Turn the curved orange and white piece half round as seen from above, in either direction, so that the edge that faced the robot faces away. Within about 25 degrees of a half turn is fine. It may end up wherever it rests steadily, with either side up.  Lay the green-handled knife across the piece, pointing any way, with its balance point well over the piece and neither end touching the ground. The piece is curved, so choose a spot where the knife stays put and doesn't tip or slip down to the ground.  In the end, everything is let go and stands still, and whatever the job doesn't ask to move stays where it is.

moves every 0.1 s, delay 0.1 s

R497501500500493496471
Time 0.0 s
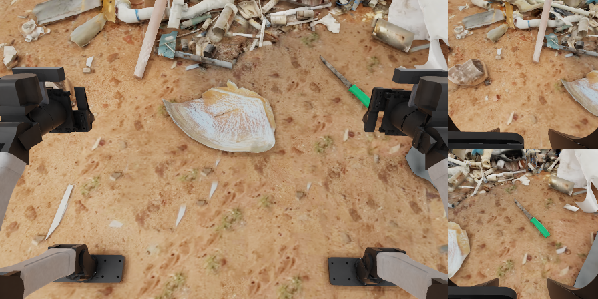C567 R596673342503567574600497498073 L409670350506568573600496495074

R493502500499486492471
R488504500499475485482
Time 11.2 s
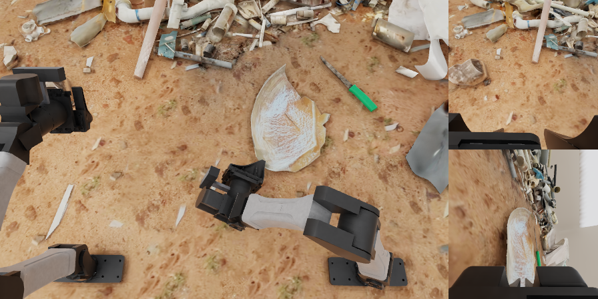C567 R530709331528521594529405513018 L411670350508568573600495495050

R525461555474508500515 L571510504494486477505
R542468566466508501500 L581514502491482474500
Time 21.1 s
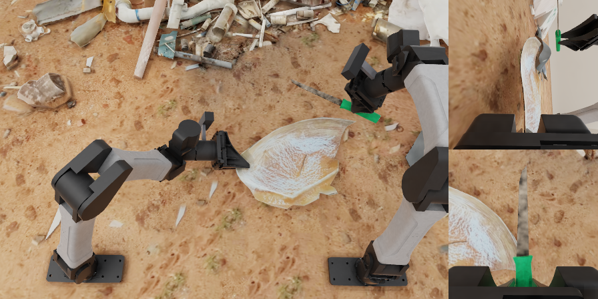C567 R594692361462589525548496587023 L519707330597522504523404484004

R498499500 L482499469499540498496
L481501471498536499496
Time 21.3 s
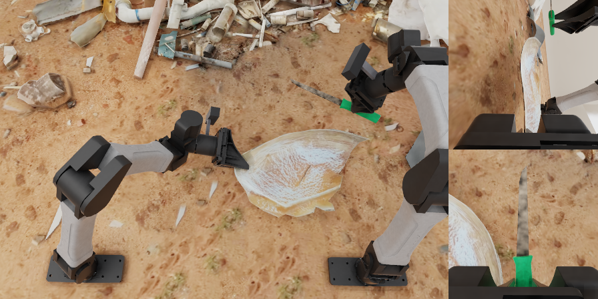C567 R593691361461588525548496588023 L518706327596521483517404478004

L480498473497532499496
L482503475497526500496
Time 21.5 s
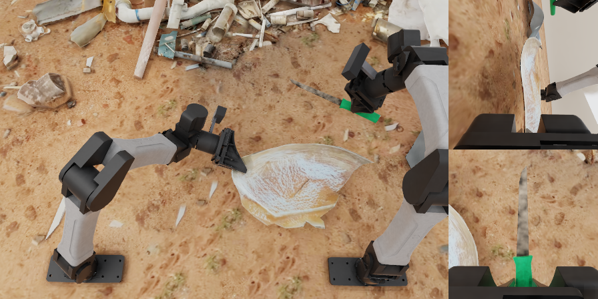C567 R593691361461588525547496588023 L516707325593521469513404475004

L482509478497521500496
L485519481498514502496
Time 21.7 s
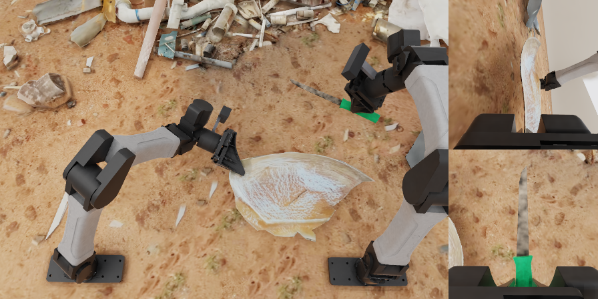C567 R593691361461588525547496588023 L515708323589521459510404472004

L487526484498509505496
L491522488499505505496
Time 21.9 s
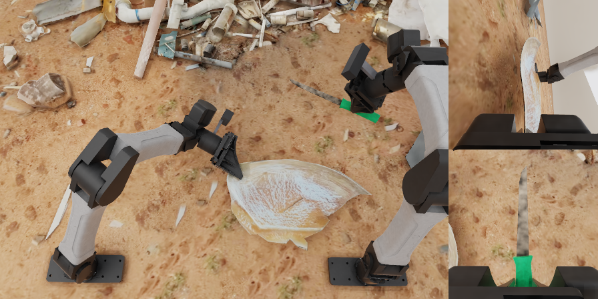C567 R593691361461588525547496588023 L514712322587523456511405472004

L496516493500503504496
L500505497
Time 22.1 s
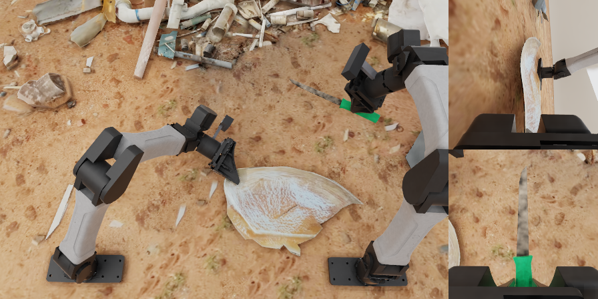C567 R593691361461588525547496588023 L512717320585526454514405473004

L502498498
L501497498
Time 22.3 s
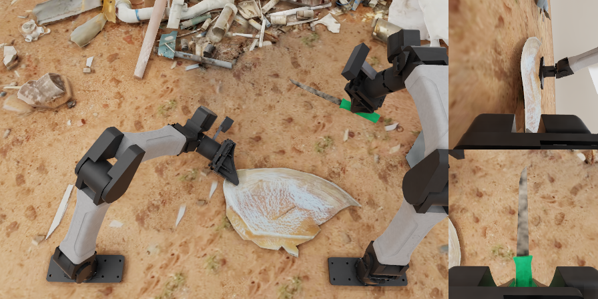C567 R593691361461588525547496588023 L512718320585526454514405472004

L500498497
L500498497
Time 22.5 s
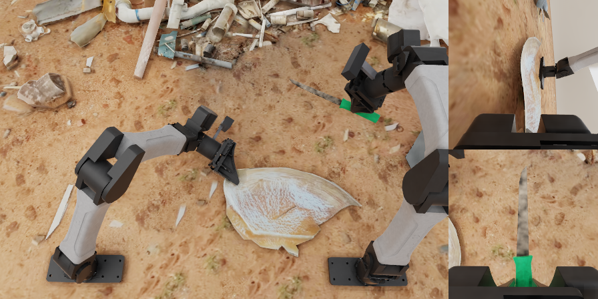C567 R593691361461588525547496588023 L512718320585526454514405471004

L500498497
L500498497
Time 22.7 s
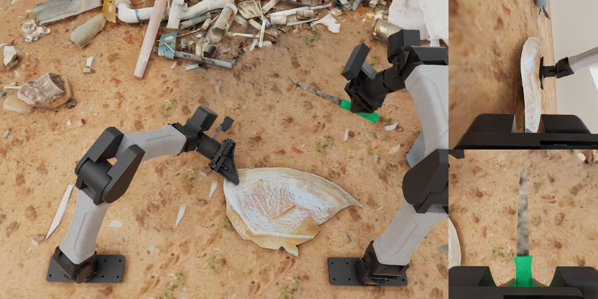C567 R593691361461588525547496588023 L512718320585526454514405471004

L500498498
L500498499
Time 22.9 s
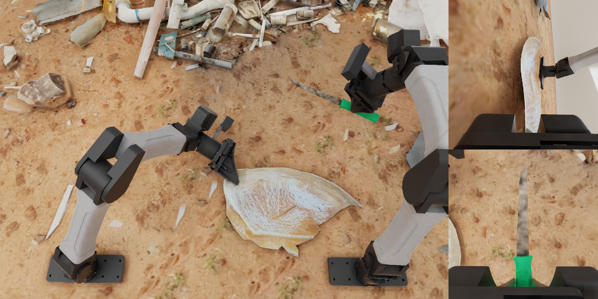C567 R593691361461588525547496588023 L512718320584527454514405472004

L500498499
hold
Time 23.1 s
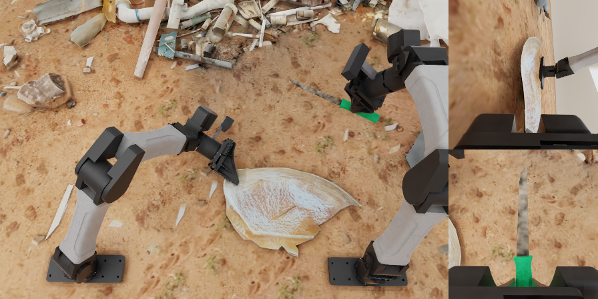C567 R593691361461588525547496588023 L512718320584527453514405472004

hold
hold
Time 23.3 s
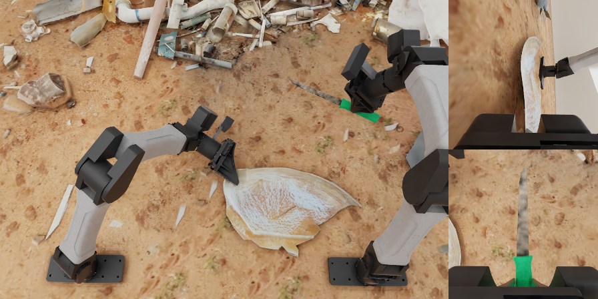C567 R593691361461588525547496588023 L512718320584527453515405472004

R492505498500494500490 L500500499502500504540
R484510495500488499490 L500501499504500508540
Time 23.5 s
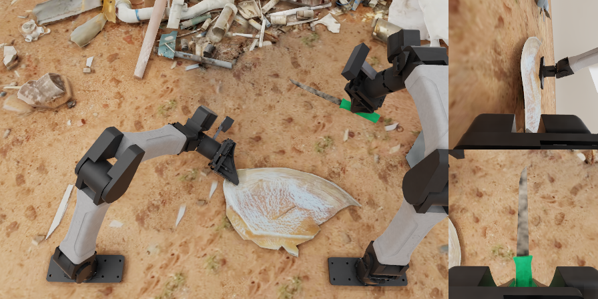C567 R593691361461588525547496588023 L512718320584527453515405473007

R470517488499478499490 L500503500507500512534
R460520483500470500490 L501505500511500516512
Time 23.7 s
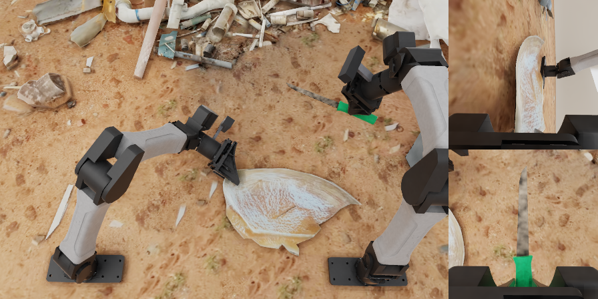C567 R589694359460589520540498592023 L512717320583531453520406472047

R454521474500464501490 L494503503509500512500
R451521467500461503490 L485500506507500508500
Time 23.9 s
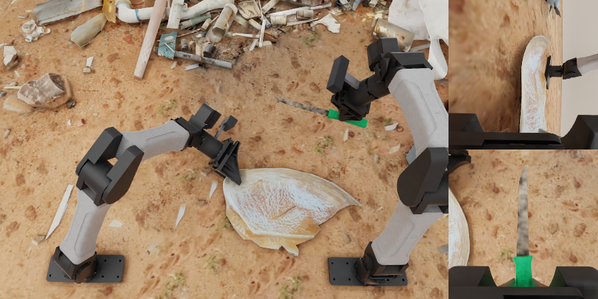C567 R584697357458590513528499596023 L512718320581537454525408470045

R451510459503460505490 L475496512505499505500
R452498454506459507490 L469492517505499503500
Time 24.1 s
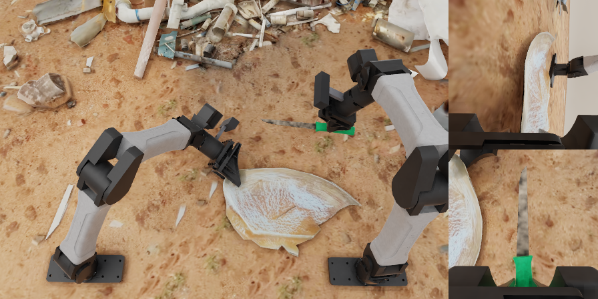C567 R577703351457590501509503600023 L510719319578540453528409469045

R455485448510459509490 L463487525507499500500
R457478445511459511490 L460484528508500499500
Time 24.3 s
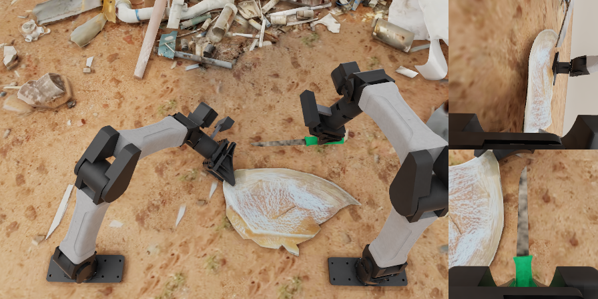C567 R568705341455589490483502599023 L504719322578542454531410470045

R464482436510461511490 L465469522507501502500
R469488430507461511490 L471455515506503505500
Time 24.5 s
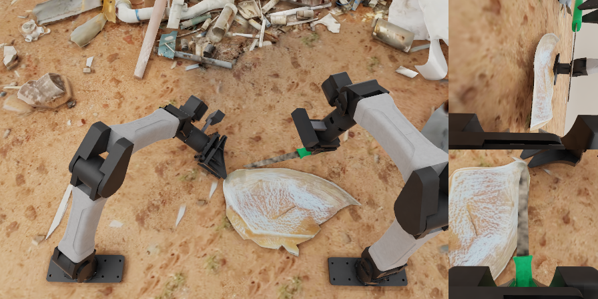C567 R563703334454588487468497595023 L500717326578543455531410469045

R482501425501466509490 L470443515513502512500
R491509425497470507490 L464436516520500518500
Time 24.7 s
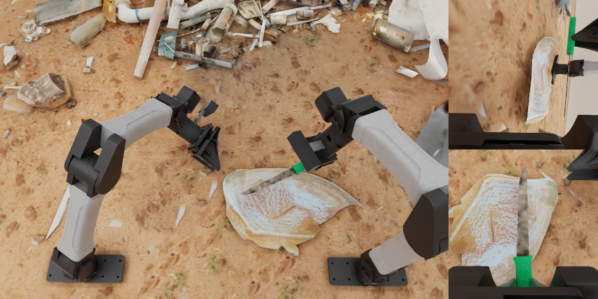C567 R558702323454587481450493587023 L496711330578545456533411468045

R500525442493480505490 L448440524527493520500
R503537460493488503490 L435447534532486520500
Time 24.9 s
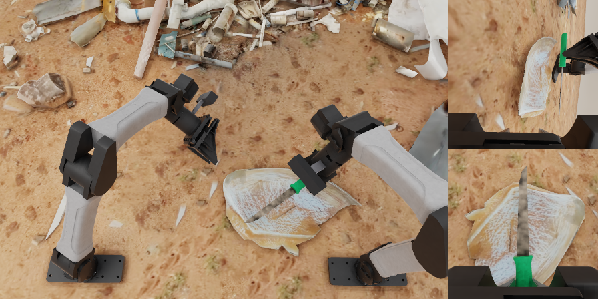C567 R557705312456585472438494578023 L493702332574554460539417460045

R501537483496495503490 L427464537531481518500
R495533499501497504490 L426481536527479517500
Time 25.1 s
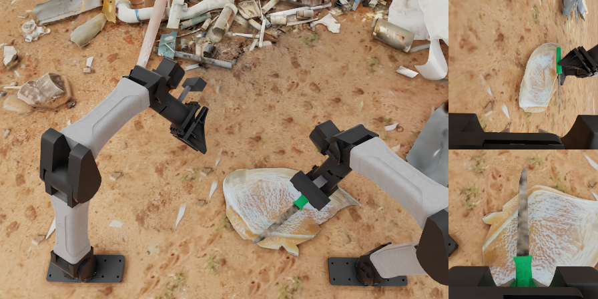C567 R559712304458584465434499575023 L484691338572564474547427450045

R491523509503498505490 L438500527520481515500
R491518510503499505490 L451508525518483513500
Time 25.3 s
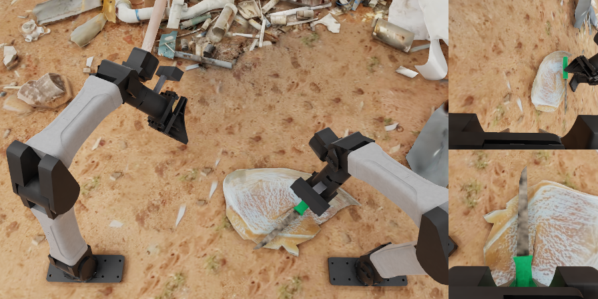C567 R560716303459584464434499575023 L472687342569572489558437449045

R492511506501499504490 L471508520514489509500
R494506503500499503490 L485503517511493505500
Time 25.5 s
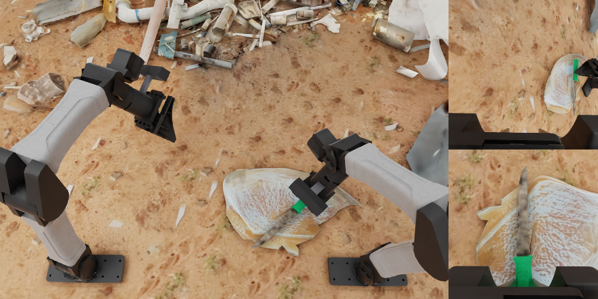C567 R559719305458584466433497574023 L465689343564577497565443450045

R495504501499499503490 L495498515510495502500
R496503500498499502490 L497497512508496501500
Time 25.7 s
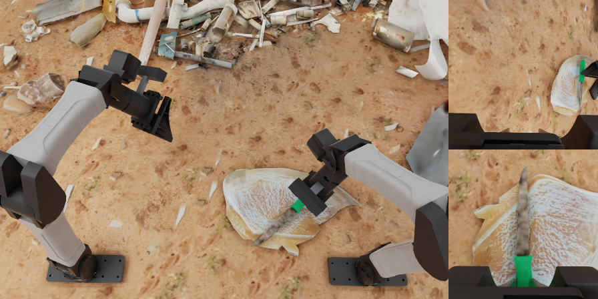C567 R559719305457584467433495574023 L463689345562578501568446450045

R496503499498499502490 L497497509507497500500
R496503498497499502490 L497496508506497500500
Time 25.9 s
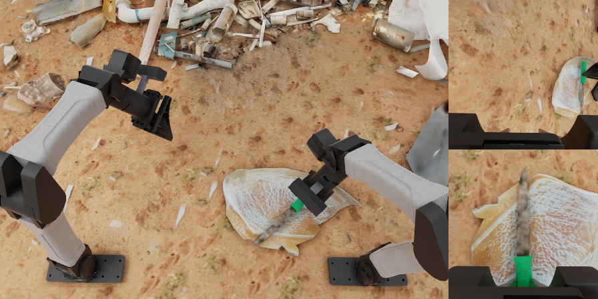C567 R558719306457584467433495574023 L463690345562579502569448449045

R497502499 L497496507506498500500
R497501499 L498497506504498500500
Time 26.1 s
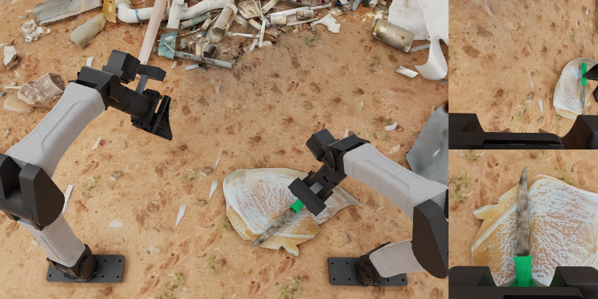C567 R558720305457583466433496574023 L463689346562578505569449449045

R498499500 L498499504
L499501501
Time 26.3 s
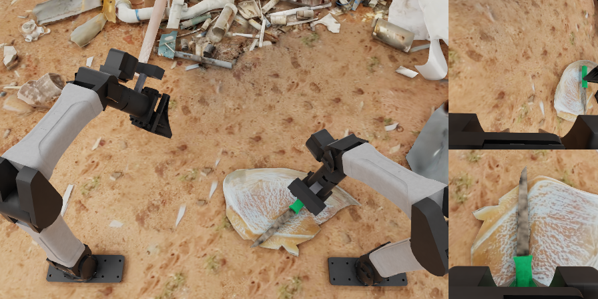C567 R558720305456583465433496574023 L462688347562578508569450448045

L499502499
L500502498
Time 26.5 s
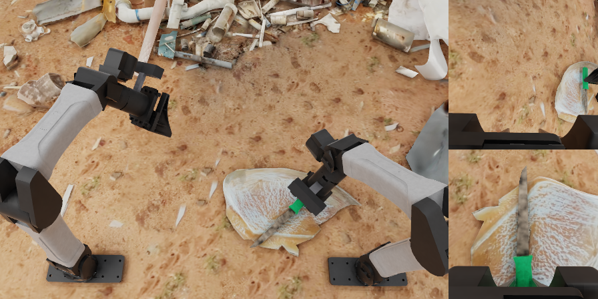C567 R557720305456583465433496574023 L462688348562578508570450448045

L500501498
hold
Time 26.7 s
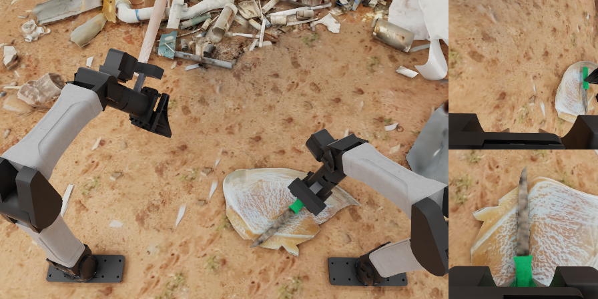C567 R557720305456583465433496574023 L462688347562578508570450448045

hold
R500499501501500500522
R500499501501500500522
R500498501501500500521
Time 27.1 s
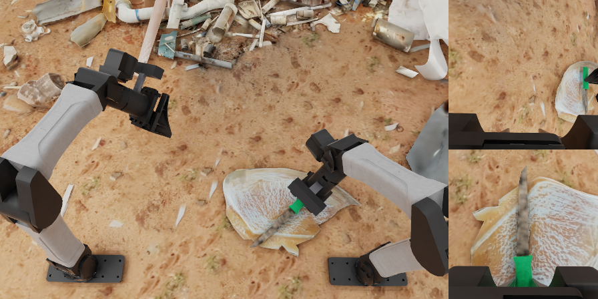C567 R557720305456583465433496574033 L462688347562578508570450448045

R500498501
R504490503
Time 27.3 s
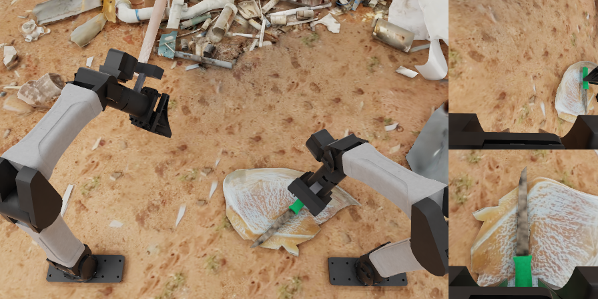C567 R557720305456582465433495574045 L462688347562578508570450448045

R507483506
R510463511
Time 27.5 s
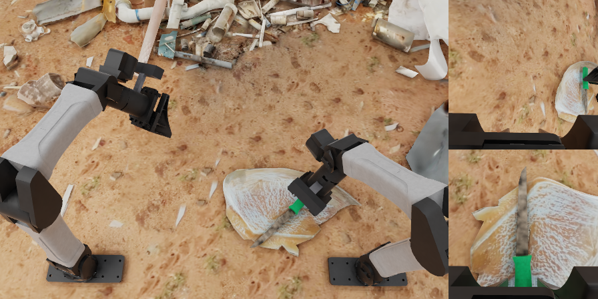C567 R557720305456583465432495574044 L462688347562578508570450448045

R515448512
R525440511499504497500
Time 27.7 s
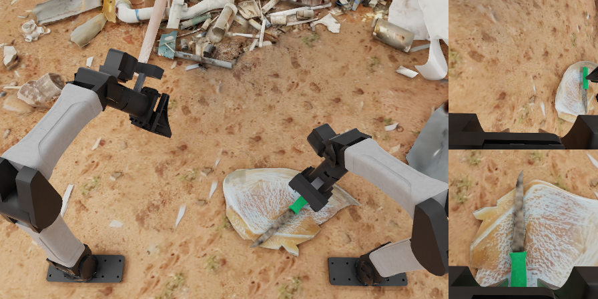C567 R557715308455583466432493573044 L462688347562578508570450448045

R534439506498508495500
R542457502497519489500
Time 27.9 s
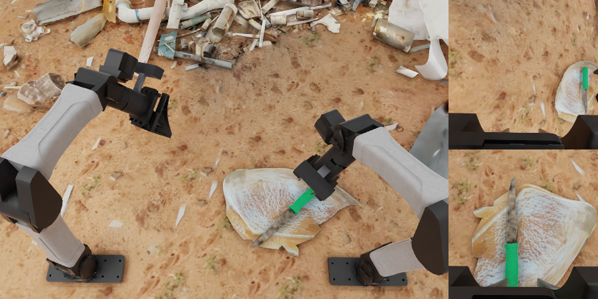C567 R559705313453583470435490575044 L462688347562578508570450448045

R545475501497529483500
R541489505498537482500
